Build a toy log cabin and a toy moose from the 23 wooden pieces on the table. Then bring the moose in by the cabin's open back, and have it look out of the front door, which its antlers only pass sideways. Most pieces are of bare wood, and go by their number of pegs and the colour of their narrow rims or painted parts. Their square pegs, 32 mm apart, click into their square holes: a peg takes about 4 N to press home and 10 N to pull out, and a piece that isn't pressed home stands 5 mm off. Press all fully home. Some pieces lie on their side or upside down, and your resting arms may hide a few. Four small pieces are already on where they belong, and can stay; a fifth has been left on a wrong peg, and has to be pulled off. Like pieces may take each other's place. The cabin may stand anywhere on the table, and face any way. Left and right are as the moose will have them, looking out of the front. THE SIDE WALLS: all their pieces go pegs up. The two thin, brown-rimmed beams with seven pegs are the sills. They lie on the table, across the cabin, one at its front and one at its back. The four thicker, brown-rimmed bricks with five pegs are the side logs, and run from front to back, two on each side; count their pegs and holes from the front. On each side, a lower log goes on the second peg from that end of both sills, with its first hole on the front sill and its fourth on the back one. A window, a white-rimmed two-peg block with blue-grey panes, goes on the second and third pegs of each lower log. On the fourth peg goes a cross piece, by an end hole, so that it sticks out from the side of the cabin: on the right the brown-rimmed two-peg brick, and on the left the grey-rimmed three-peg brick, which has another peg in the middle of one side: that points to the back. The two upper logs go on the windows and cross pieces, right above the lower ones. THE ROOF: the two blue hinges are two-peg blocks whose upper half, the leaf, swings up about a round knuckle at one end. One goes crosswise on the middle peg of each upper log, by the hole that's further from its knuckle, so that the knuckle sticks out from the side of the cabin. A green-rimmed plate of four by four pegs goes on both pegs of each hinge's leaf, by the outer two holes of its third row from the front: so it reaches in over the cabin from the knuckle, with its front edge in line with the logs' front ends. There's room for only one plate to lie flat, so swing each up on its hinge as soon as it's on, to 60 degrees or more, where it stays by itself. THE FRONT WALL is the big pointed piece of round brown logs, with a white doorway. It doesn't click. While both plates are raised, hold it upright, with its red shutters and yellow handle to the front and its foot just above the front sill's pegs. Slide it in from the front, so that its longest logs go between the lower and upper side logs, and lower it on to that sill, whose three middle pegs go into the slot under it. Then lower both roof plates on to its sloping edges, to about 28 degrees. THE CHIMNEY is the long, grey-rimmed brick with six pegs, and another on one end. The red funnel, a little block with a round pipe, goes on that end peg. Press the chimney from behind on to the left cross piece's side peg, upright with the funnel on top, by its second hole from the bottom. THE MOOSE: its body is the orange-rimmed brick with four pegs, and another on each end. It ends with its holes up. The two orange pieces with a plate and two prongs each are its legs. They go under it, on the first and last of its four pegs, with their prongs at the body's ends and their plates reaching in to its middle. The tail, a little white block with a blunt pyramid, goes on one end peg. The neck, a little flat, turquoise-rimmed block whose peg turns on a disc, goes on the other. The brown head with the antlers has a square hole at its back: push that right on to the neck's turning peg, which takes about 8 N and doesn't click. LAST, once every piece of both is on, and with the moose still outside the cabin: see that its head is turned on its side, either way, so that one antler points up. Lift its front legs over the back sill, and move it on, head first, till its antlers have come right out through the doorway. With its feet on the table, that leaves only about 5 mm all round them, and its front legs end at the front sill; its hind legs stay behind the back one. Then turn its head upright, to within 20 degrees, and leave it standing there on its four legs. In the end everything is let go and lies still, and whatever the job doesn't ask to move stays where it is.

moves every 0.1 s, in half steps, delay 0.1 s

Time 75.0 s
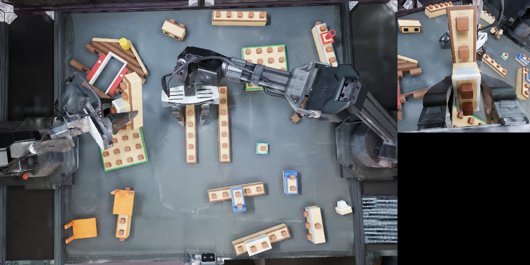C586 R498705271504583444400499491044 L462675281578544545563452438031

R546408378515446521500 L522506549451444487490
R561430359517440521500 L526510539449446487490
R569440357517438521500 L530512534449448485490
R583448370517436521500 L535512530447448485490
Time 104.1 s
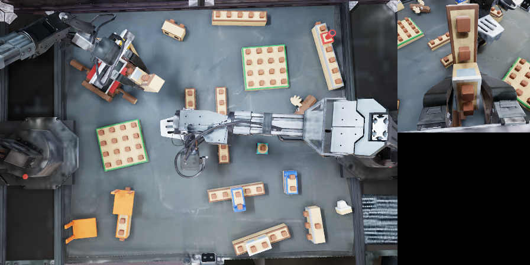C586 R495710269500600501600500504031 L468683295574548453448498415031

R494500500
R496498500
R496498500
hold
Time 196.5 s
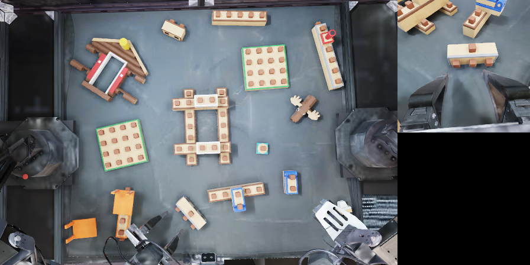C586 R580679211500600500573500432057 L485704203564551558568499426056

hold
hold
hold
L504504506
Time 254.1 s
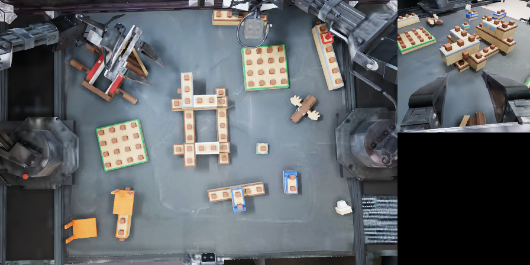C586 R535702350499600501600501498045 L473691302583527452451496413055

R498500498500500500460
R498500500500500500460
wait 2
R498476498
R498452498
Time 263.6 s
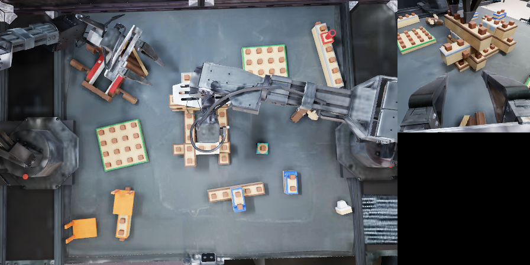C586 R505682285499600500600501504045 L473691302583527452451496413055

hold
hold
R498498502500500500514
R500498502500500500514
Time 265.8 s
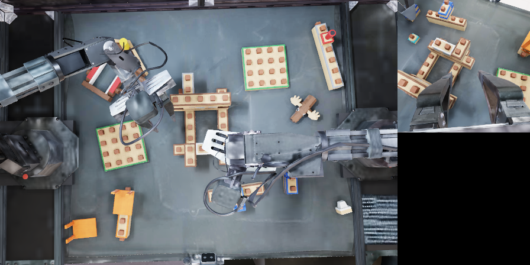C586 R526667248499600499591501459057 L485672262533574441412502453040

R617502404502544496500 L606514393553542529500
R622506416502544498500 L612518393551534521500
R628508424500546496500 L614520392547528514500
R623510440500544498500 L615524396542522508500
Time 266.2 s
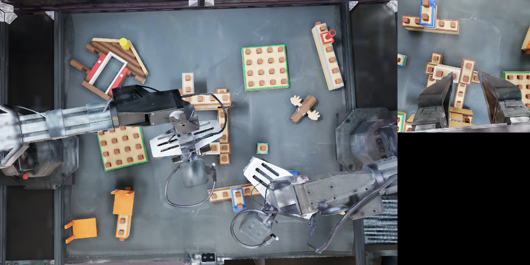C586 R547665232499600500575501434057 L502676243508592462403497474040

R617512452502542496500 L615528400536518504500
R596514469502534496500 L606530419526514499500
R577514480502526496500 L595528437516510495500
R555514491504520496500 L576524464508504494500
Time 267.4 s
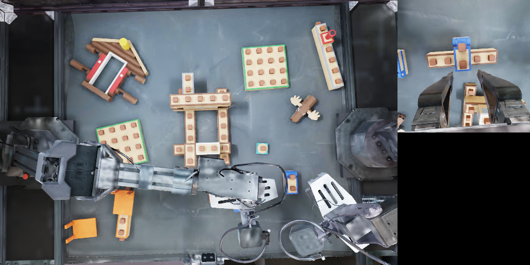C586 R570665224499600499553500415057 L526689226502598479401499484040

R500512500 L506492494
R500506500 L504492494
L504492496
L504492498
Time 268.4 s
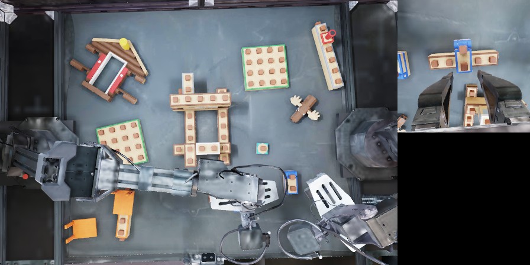C586 R570666224500600500553500415057 L527689224503598479401500485040

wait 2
L500506494
L499514488
L497518486500500502500
L495520488
L494524494
L496530496
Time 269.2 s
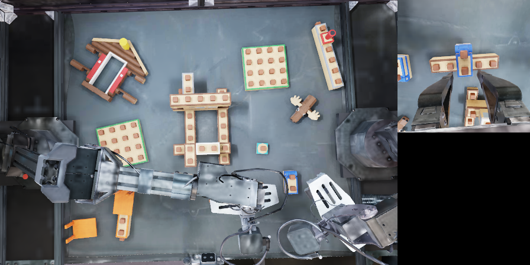C586 R570666224500600500553500415057 L528689222505598479401501485040

L496536498
L494534500
L494530500
L496526502
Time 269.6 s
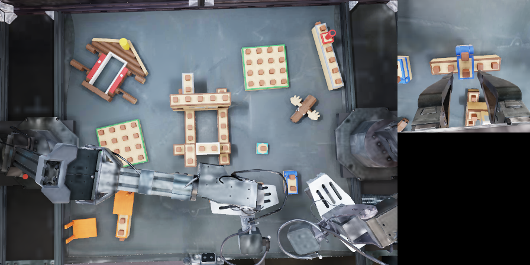C586 R570666224500600500553500415057 L528690222505598479401502485040

L496524502
L496520504
L496516502
L496516502
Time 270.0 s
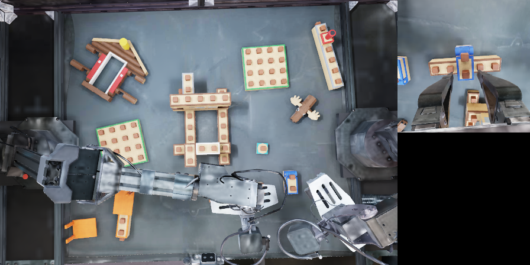C586 R570666224500600500553500415057 L528691222504598479401501485040

L498516504
L496516502
L496514502
L498508502
L498506502
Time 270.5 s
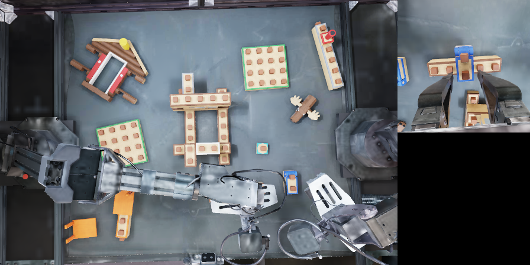C586 R570666224500600500553500415057 L528693222504598479401500485040

L498504502
L498502502
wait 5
L500510500
L498518502
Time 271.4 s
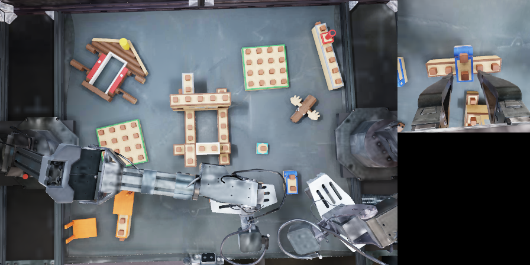C586 R570666224500600500553500415057 L527694222503598479401499485040

L500522502
L500518502
L500514500
L502516500
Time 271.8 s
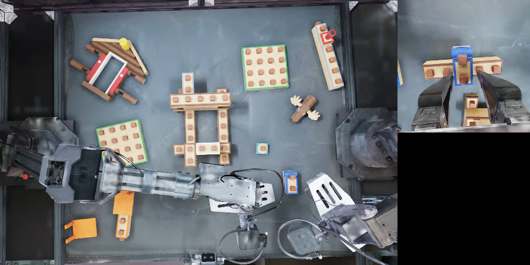C586 R570666224500600500553500415057 L527697222502598479401499484040

L502516500
L502514500
L504508502
L504504500500500498500
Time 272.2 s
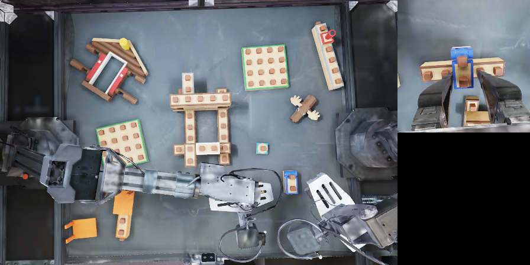C586 R570666224500600500553500415057 L527699222502598479401499484040

L504500500
hold
hold
hold
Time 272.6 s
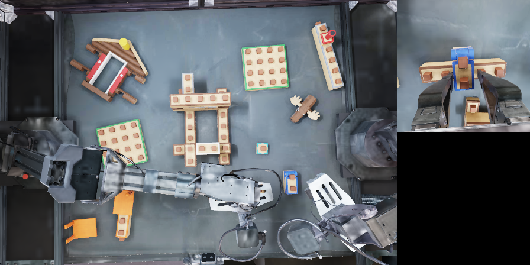C586 R570666224500600500553500415057 L527700222503598479401500484040

L502496500
L502496500
L502496500
L502494500
hold
hold
L502496498
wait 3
L502496498
hold
hold
L502498500500500500460
L502498502500500498460
L502498502500498500470
L500498500500500500470
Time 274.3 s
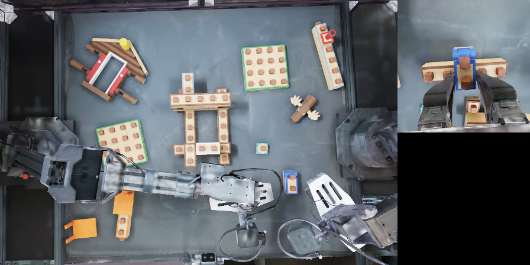C586 R570666224500600500553500415057 L527700222503598479401500484031

L498498500500500500470
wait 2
L500474500
L500452502
L489414521500504498490
L476388541500506498490
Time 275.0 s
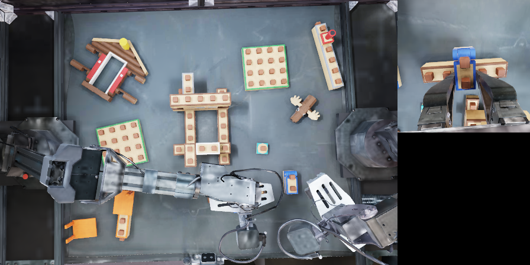C586 R570666224500600500553500415057 L526694222502598479401499486031

L458382574500508496490
L443388595500508498490
L425406606500508500490
L415422606500510502490
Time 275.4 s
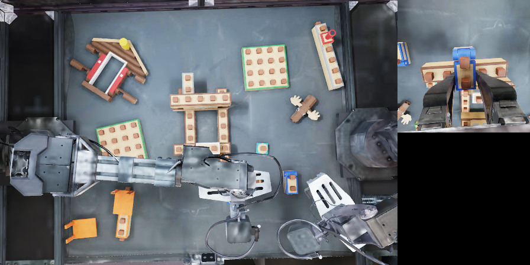C586 R570666224500600500553500415057 L518674236503598479400502492031

L413452594500508504490
L416478580500506504490
L441520549
L467546524
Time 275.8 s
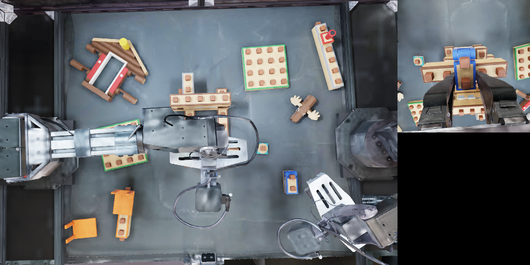C586 R570666224500600500553500415057 L505667251503598479400502496031

L486556507
L492550502
L494534502
L494524500
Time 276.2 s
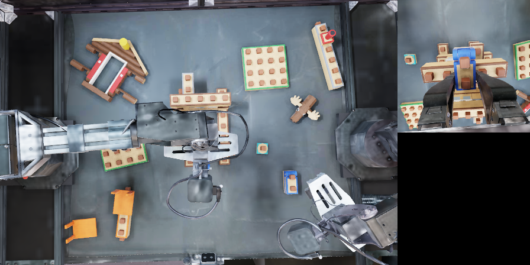C586 R570666224500600500553500415057 L503673252502598479400502496031

L496516500
L496514500
L496514500
L496514500
L496512500
L498512500
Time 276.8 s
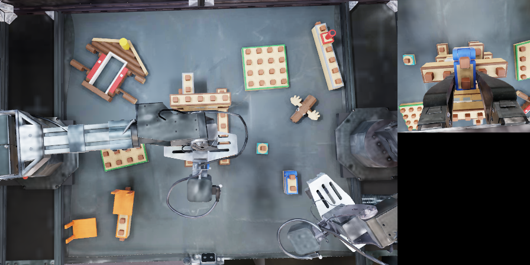C586 R570666224500600500553500415057 L503674252502598479400501496031

L498510500
L500508500
L500506500
L500504500
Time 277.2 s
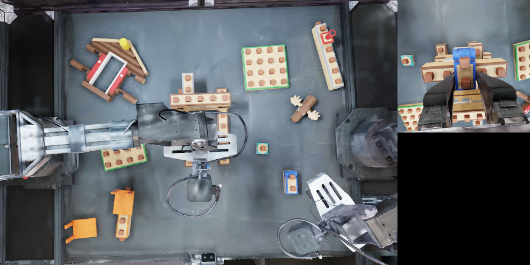C586 R570666224500600500553500415057 L503675252501598479400500497031

hold
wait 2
L500502504500498502490
L497506510
L499508510
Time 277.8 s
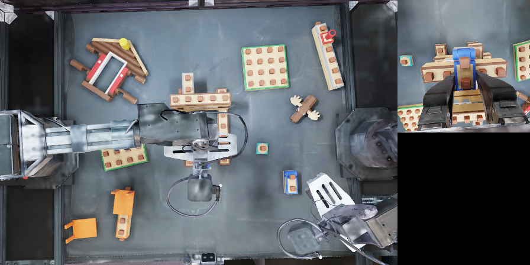C586 R570666224500600500553500415057 L503675252500598479400500496031

L500506508
L500506502
L500504502
hold
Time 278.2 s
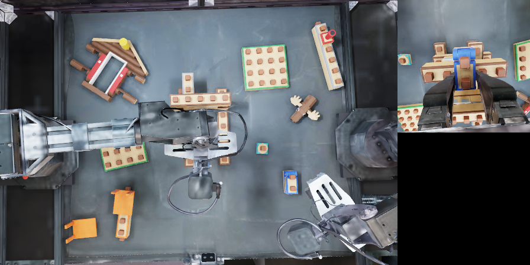C586 R570666224500600500553500415057 L503676252500598479400499496031

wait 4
L498502500
hold
L500506500
L500506502
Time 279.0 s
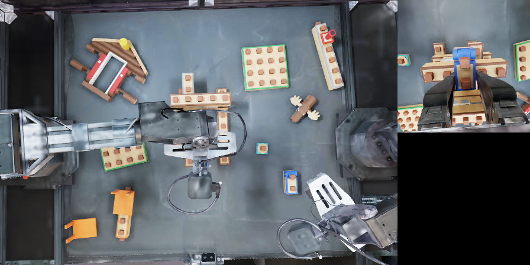C586 R570666224500600500553500415057 L502677252500598479400499496031

L502510502
L502512500
L500512502
L500512502
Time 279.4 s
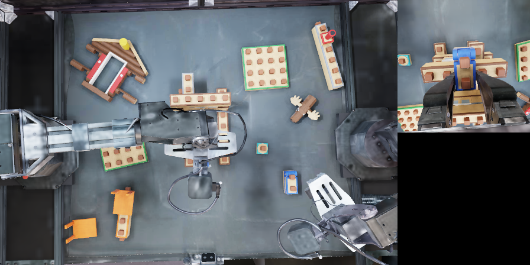C586 R570666224500600500553500415057 L503678253501598479400500496031

L500506500
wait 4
L496508500
L496518502500500504490
L494524502
L492528502
L492534504502500506490
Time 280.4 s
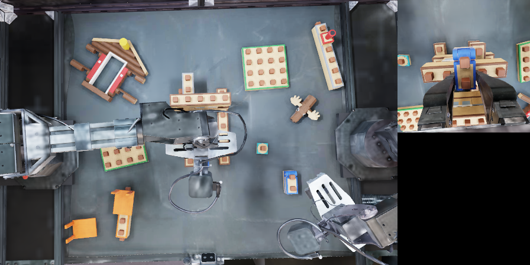C586 R570666224500600500553500415057 L503679253501598479400500496031

L490540503502500508490
L490534501502500508490
L490530503502500508490
L492530502502500508490
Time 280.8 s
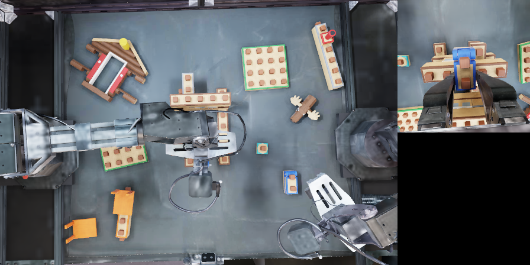C586 R570666224500600500553500415057 L503680253501598479400500496031

L492530502502500508490
L494518502500500506490
L496504500500500502490
L498500500
L498494500500500500490
L500494500
hold
L500494500
L498496500
L500496500
L500496500
L500496500
L502496500
L502496500
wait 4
R511500485500490500500 L502498500500500500514
R522500467500482500500 L502498500500500500509
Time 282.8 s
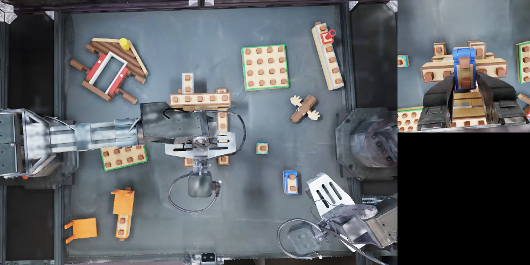C586 R570666223500600500554500416057 L503680253500598479400499496032

R547500440500464500500 L502496500500500500507
R566500421500452500500
R580500420500448500500 L500478504
R582502428500450500500 L499454510
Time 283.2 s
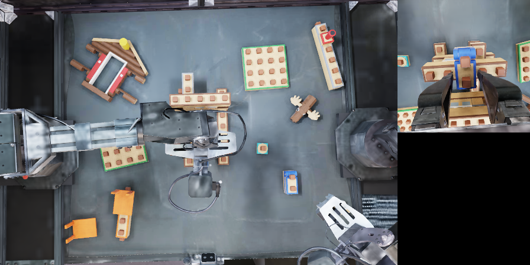C586 R581666211500600500573500432057 L503678253500598479400499496040

R567500447500460500500 L517436511504482498500
R556502461502470500500 L535426512508466494500
R541502476502478500500 L560446501510448491508
R533502484502482500500 L575476490511438489508
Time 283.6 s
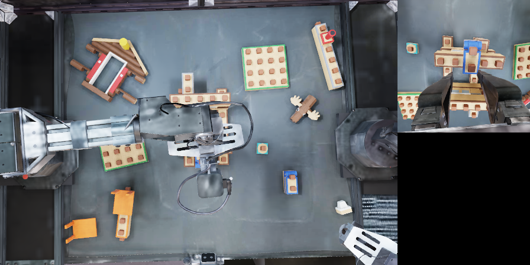C586 R591666203500600500586500450057 L508667256507598483403502475042

R516500491500492500500 L585502474509434486511
R508502496 L590510464507434482507
L592514461501434478510
L592516459499434476507
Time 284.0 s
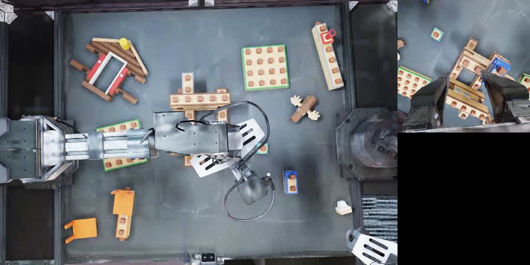C586 R593666201499600500588500453057 L522667252521598493424512436055

L594520455493434474509
L595522449491434472506
L597526441486438469500
L599530437484440467500
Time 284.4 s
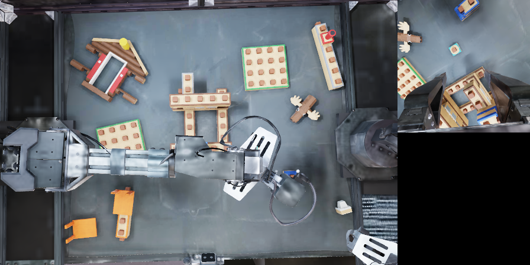C586 R594666201500600500588500453057 L538672244537593500462515409063

L600546431478442467500
L602562427476444465500
L585570438479462471500
L569574449485476477500
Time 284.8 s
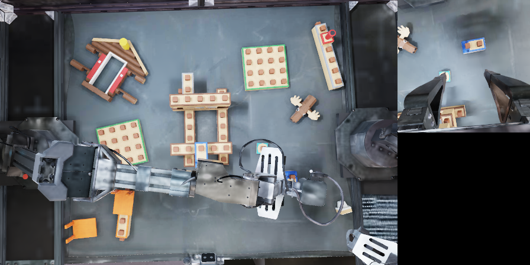C586 R594666201500600500588500453057 L554683234552585503500503400063

L548562468493490486500
L535550484498496492500
L527532487
L525522489
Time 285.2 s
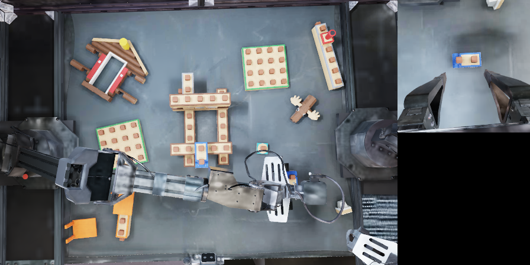C586 R594666201500600500588500453057 L561695231555583503506499400063

L519506489502504494500
L510496491502504496500
L508492494
L506490494
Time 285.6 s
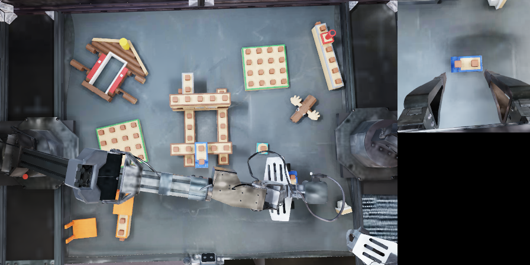C586 R594666201500600500588500453057 L562697230556583502506499400063

L504490492
L504492494
L504490494
L502496494
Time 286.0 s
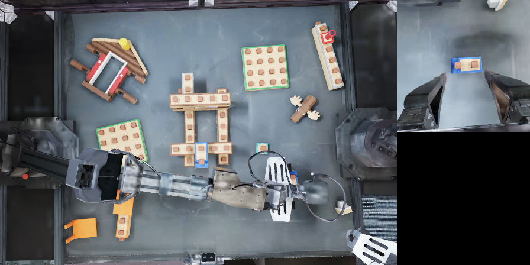C586 R594666201500600500588500453057 L563696230557582503506499400063

L500496494
L500498496
hold
hold
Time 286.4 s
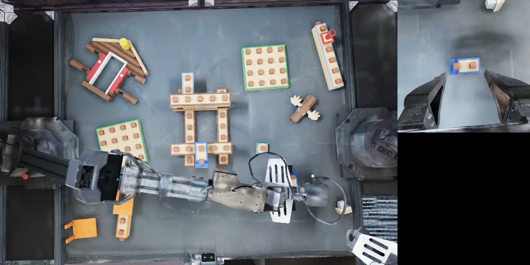C586 R594666201500600500588500453057 L563696230557582502505500400063

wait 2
L506510502
L510518503
L514522505500498498500
L514522509
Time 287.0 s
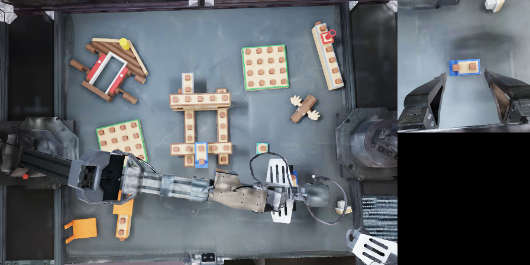C586 R594666201500600500588500453057 L564697230557582503504500400063

L514522507
L514518505
L514516507
L510514506
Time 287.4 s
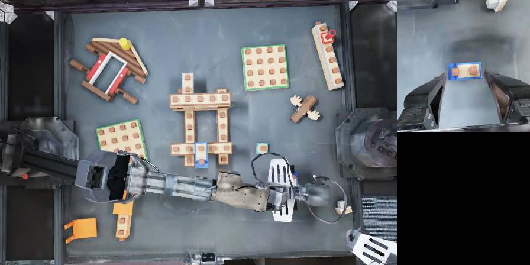C586 R594666201500600500588500453057 L566700229558582503504500400063

L506508504
L504506502
L504504504
L504506504
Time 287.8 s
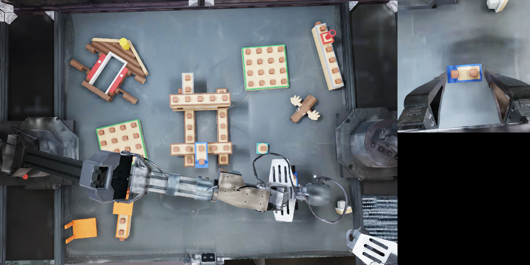C586 R594666201500600500588500453057 L567701229558582503504500400063

L502504502
L502504504
L502504504
L502502504
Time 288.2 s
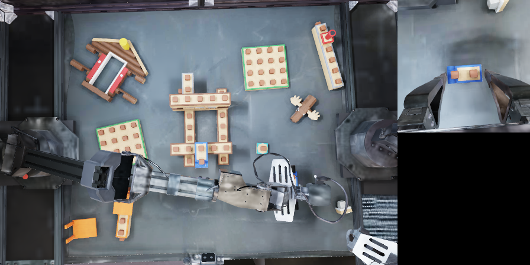C586 R594666201500600500588500453057 L567701229558582503504500400063

hold
L500502504
hold
L500500502498500500460
L500500502498500500460
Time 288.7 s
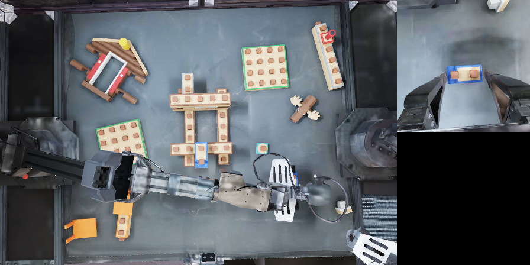C586 R594666201500600500588500453057 L567701229558582503505500400051

L500500502500500500460
L500500502500500500460
L500500500500500500460
L500502502500500502460
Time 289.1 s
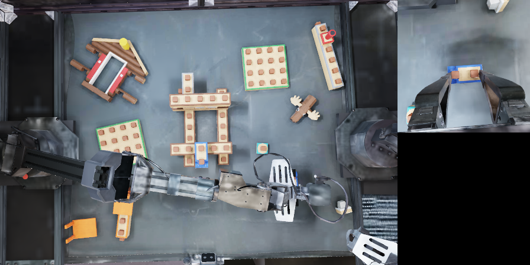C586 R594666201500600500588500453057 L567701229558581503505500400045

hold
hold
L500480502
L500456502
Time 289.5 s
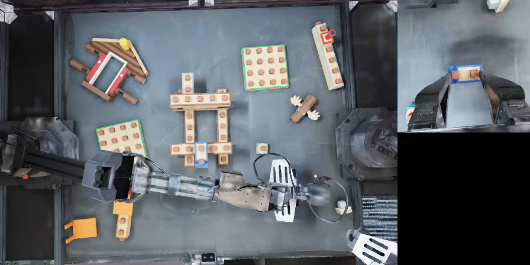C586 R594666201500600500588500453057 L567701229557582503505500400045

L483432529500502500490
L467420556500504500490
L449402592500502498490
L438398615500500498490
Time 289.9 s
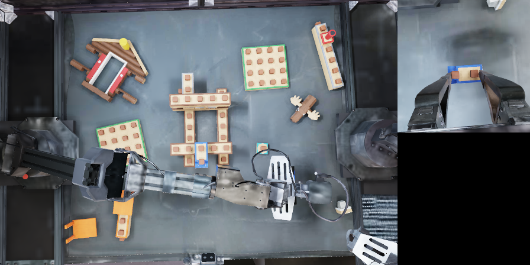C586 R594666201500600500588500453057 L562692235555583501502500400045

L426410620
L418420614
L409426604
L405430599498500498490
